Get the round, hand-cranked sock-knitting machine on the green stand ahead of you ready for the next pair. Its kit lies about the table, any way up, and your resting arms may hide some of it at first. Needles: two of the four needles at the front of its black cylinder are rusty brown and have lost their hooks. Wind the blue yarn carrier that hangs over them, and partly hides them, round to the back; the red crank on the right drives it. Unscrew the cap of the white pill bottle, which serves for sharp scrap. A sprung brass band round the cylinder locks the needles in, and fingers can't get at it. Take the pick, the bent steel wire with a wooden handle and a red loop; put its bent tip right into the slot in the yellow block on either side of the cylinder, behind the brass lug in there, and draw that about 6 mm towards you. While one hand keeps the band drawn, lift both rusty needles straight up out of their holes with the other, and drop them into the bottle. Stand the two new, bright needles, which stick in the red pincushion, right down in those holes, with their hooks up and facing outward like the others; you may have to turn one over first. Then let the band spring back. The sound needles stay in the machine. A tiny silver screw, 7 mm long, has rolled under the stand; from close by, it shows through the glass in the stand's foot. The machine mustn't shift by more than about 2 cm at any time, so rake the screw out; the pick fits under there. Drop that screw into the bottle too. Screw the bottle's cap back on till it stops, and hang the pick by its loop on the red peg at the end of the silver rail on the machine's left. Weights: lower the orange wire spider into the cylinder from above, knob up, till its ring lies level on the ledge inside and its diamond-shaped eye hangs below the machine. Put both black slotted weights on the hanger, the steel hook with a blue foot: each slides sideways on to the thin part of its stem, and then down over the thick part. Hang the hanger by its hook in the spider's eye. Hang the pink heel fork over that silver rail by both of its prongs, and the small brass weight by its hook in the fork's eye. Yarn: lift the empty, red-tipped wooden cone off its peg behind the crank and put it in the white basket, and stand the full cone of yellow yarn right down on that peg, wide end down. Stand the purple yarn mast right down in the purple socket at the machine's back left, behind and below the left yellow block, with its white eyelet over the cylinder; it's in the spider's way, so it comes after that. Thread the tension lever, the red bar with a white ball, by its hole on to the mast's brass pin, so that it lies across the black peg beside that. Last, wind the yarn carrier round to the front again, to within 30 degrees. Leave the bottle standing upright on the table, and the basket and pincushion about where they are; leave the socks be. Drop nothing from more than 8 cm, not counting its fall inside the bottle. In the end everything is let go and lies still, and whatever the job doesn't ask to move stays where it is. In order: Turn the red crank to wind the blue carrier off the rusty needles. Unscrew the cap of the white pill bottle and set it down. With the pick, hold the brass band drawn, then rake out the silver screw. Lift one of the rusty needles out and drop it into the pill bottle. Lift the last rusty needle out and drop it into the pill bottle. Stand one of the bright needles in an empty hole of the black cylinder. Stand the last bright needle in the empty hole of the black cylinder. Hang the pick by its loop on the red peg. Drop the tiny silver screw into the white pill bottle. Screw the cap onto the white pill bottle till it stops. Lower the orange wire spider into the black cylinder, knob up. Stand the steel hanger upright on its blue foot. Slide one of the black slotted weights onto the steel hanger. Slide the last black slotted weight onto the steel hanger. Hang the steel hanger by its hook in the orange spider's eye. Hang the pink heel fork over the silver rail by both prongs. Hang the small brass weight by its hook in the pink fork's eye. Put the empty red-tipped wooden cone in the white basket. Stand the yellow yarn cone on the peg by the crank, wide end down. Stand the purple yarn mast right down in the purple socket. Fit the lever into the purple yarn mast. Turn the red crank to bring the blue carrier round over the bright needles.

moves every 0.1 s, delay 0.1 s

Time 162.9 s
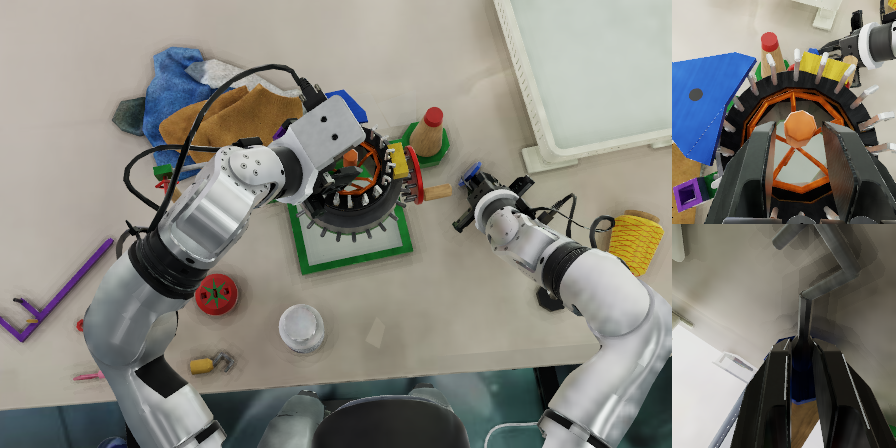C574 R552728332490572569438550440010e573661273 L507675319562568538551502414026e455654270

R503478494504508508491 L478476487501499497500
R504487491506512511491 L478481486502498495500
R504492490508514514491 L479494484506496489500
R503491490509514515491 L481505484509494486500
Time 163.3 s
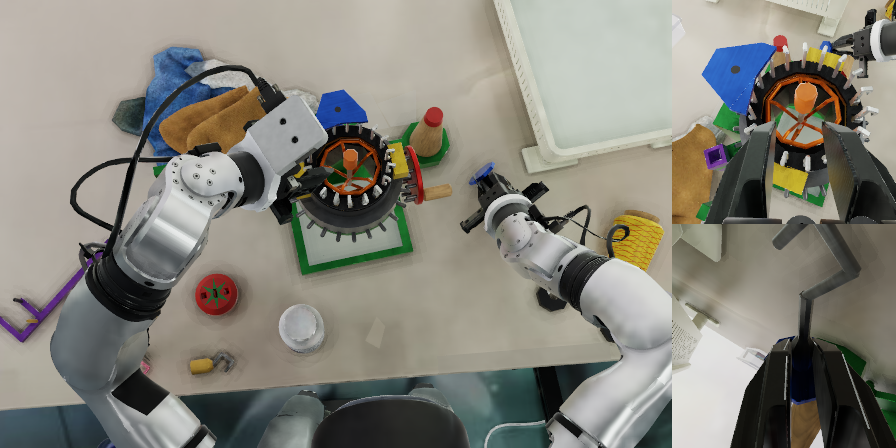C574 R555722329493567574426546451010e577659269 L497669316564563544556502417026e447655263

R503491491509514515491 L482511482512492485500
R503490492509515515491 L486503481516492485500
R504490491509515515491 L483505480516490487500
R504489491509515515491 L483503480516489488500
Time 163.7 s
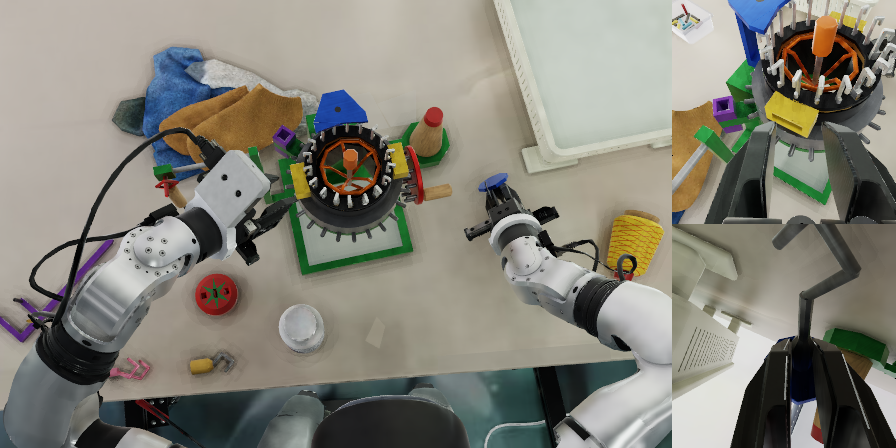C574 R558720326497559580412537470010e581660266 L486678309563549561569502427026e437660248

R501492495507510510491 L494493486514494491500
R501492496507509510491 L497488488515495493500e518440466
R503492494507511510491 L490492488516491493500
R502493494506509510491 L480508488508489493500
